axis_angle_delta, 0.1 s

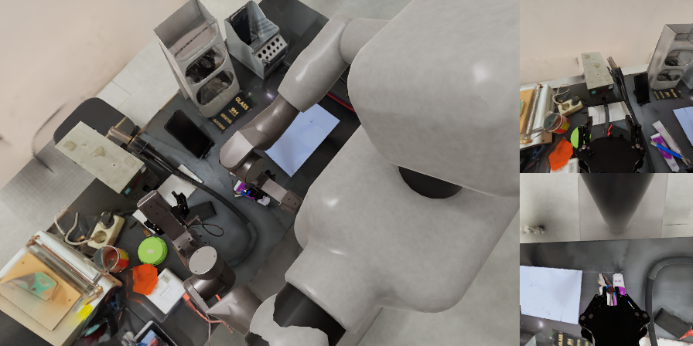R 225 -5 79, -17 -17 -97, -2 99 -17, 16. L 367 220 231, 82 -15 -56, -16 -99 2, 70. Camera 56 219 1112, 20 -23 -95, -76 -65 0

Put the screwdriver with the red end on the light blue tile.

right position: 0.5 -0.3 0.9; rotation: -0.47 -0.79 0.40 0.8; gripper: 0.0
